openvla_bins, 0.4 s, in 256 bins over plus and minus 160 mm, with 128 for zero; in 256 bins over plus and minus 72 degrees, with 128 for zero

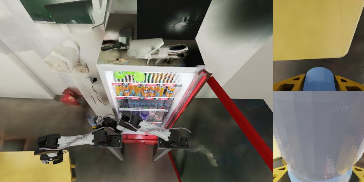R -358 276 1112, -95 -2 30, 18 -82 54, 54. L -665 575 1109, -36 55 75, -30 -83 47, 28. Camera 1419, 0 -55 -84

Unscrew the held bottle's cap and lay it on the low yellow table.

128 128 128 128 128 128 36 154 186 142 124 122 124 0
